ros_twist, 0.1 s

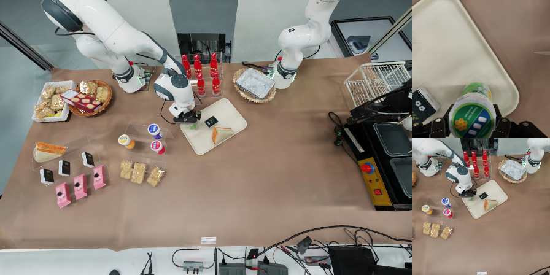R 348 425 81, 0 0 -100, -7 -100 0, 54. Camera 818 536 948, -38 -2 -92, 4 100 -4

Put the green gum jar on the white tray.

twist: {linear: {x: 0.000, y: 0.001, z: -0.022}, angular: {x: 0.00, y: 0.00, z: 0.00}}
gripper: {position: 0.014}
